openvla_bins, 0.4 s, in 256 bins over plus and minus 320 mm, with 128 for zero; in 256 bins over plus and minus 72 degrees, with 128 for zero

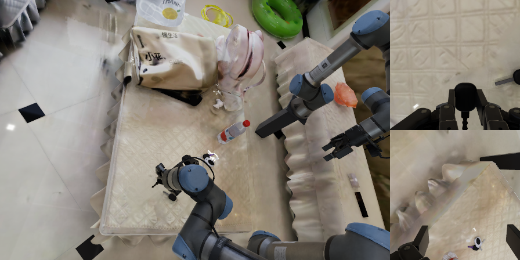R 545 104 938, -61 58 54, -41 35 -84, 88. L -131 200 887, -43 21 88, 56 82 8, 26. Camera 945, 38 -38 -84

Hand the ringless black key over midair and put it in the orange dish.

128 128 128 128 128 128 255 192 89 152 134 137 186 0
